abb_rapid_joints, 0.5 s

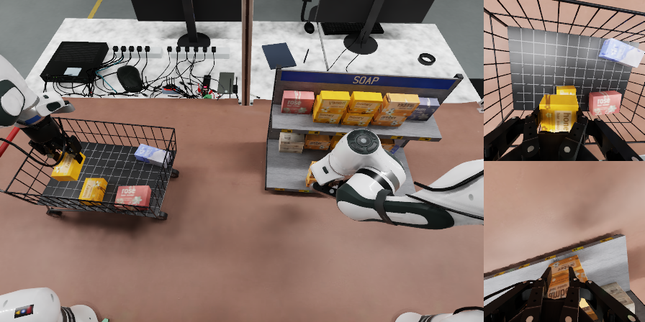R joints 7 -1 24 -141 -15 150 -116, 456 -277 157, 21 -2 -98, 35 94 6, 35. L joints 16 -10 -10 -128 -7 110 10, 453 560 278, -13 -11 -99, -2 -99 11, 60. Camera -6 10 1011, 54 1 -84, 2 -100 0
T_ROB_R: MoveAbsJ [6.7,-0.7,23.9,-140.9,-15.4,149.8,-115.7], vmax, fine, tool0;
T_ROB_R: g_MoveTo 34.7;
T_ROB_L: MoveAbsJ [16.1,-10.4,-9.8,-128.0,-7.0,109.8,10.4], vmax, fine, tool0;
T_ROB_L: g_MoveTo 60.2;

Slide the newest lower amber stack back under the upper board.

T_ROB_R: MoveAbsJ [6.6,5.5,20.9,-145.1,-45.3,162.6,-106.0], vmax, fine, tool0;
T_ROB_R: g_MoveTo 35.0;
T_ROB_L: MoveAbsJ [15.7,-10.1,-9.9,-126.3,-9.6,107.6,10.2], vmax, fine, tool0;
T_ROB_L: g_MoveTo 19.8;
